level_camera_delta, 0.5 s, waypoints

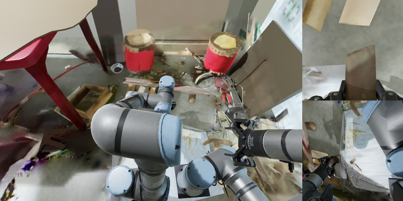R 259 573 194, -32 88 35, -14 32 -94, 88. L 65 920 506, 0 100 0, 98 0 19, 46. Camera 1006, -2 84 55, 100 2 0

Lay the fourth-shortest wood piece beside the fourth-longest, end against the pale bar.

R500499500500501500501 L570540660500548500460
